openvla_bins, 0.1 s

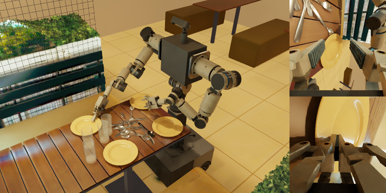R -386 172 1977, -44 89 -12, -39 -31 -87, 0. L -4 49 1940, -53 6 85, -33 -93 -14, 48. Camera 1285, 0 -83 -56

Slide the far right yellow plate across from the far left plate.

131 126 131 128 128 128 0 128 128 128 128 128 128 168
